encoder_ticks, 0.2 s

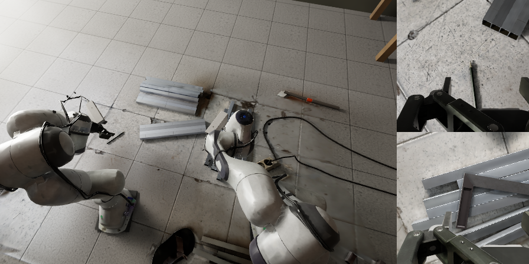R joints -14 -43 60 -162 55 135 121, 304 -153 166, 15 12 -98, 84 -54 7, 88. L joints 11 -16 14 -165 -55 149 -57, 367 485 127, 38 -35 -86, -76 -65 -8, 88. Camera -194 -45 1180, 48 3 -88, 7 -100 0
1887,1555,2729,205,2671,3587,3427,88,2178,1863,2204,175,1427,3748,1397,88

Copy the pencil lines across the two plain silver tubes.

1861,1613,2784,206,2730,3651,3468,88,2150,1943,2236,212,1311,3738,1475,88
